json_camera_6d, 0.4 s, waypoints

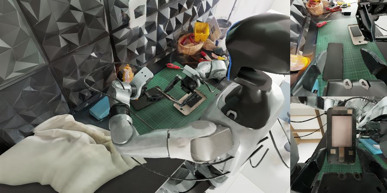R 103 5 694, -74 62 -27, -66 -58 48, 74. L 28 -24 754, 68 -3 73, 57 64 -51, 81. Camera 663, 0 -62 -78
{"right": {"position": [0.103, 0.005, 0.694], "rotation": [-0.138, -0.536, -0.833, -0.660, -0.578, 0.481], "gripper": 0.074}, "left": {"position": [0.028, -0.024, 0.754], "rotation": [0.451, -0.768, -0.455, 0.573, 0.640, -0.512], "gripper": 0.081}}

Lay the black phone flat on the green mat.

{"right": {"position": [0.099, 0.047, 0.719], "rotation": [-0.434, -0.205, -0.877, -0.659, -0.591, 0.465], "gripper": 0.061}, "left": {"position": [0.015, -0.012, 0.810], "rotation": [0.672, -0.722, -0.165, 0.555, 0.638, -0.534], "gripper": 0.082}}
